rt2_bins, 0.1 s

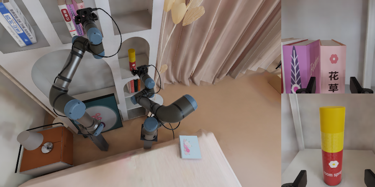R 488 -143 1193, 86 43 -26, 45 -89 0, 88. L 455 200 1686, 87 50 0, 50 -87 0, 56. Camera -476 -264 2142, 57 5 -82, 9 -100 0

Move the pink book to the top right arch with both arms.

0 128 128 128 128 128 128 0 130 129 128 128 128 128 91
